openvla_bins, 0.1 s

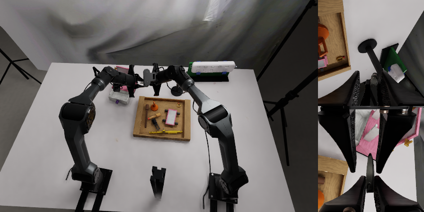R -57 -124 947, -57 10 81, -3 -99 10, 10. L -91 -118 949, 65 7 76, -2 -99 11, 25. Camera 930, 0 -51 -86

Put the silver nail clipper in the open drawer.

128 128 128 128 128 128 0 128 128 128 128 128 128 61
